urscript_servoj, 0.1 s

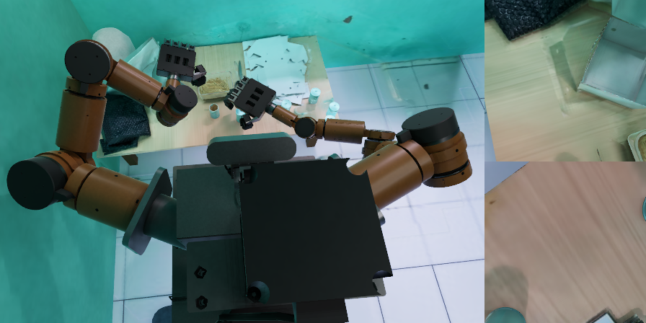R joints 129 -90 31 59 -86 -24 -69, 433 1 61, 6 11 -99, -96 -26 -9, 65, tips -93 -70 152, -114 -138 155, -89 -156 152, -37 -90 42, -19 -109 35. L joints -38 87 -153 107 -43 -99 70, 554 192 190, 8 4 -100, 88 47 9, 71, tips -97 68 154, -117 142 154, -94 163 152, -37 91 42, -19 109 34. Camera -281 27 1224, 39 -2 -92, -8 -100 -2
servoj([2.2445, -1.5760, 0.5468, 1.0278, -1.5086, -0.4236, -1.2073]) # right
rq_move(145) # right
set_thumb([-0.093, -0.070, 0.152]) # right
set_index([-0.114, -0.138, 0.155]) # right
set_middle([-0.089, -0.156, 0.152]) # right
set_ring([-0.037, -0.090, 0.042]) # right
set_little([-0.019, -0.109, 0.035]) # right
servoj([-0.6650, 1.5167, -2.6731, 1.8618, -0.7519, -1.7298, 1.2164]) # left
rq_move(134) # left
set_thumb([-0.097, 0.068, 0.154]) # left
set_index([-0.117, 0.142, 0.154]) # left
set_middle([-0.094, 0.163, 0.152]) # left
set_ring([-0.037, 0.091, 0.042]) # left
set_little([-0.019, 0.109, 0.034]) # left

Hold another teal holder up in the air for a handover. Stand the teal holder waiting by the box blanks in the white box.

servoj([2.2364, -1.5864, 0.5779, 1.0719, -1.4225, -0.4083, -1.3295]) # right
rq_move(146) # right
set_thumb([-0.093, -0.071, 0.152]) # right
set_little([-0.019, -0.109, 0.034]) # right
rq_move(136) # left
set_middle([-0.093, 0.162, 0.152]) # left
set_little([-0.019, 0.110, 0.034]) # left
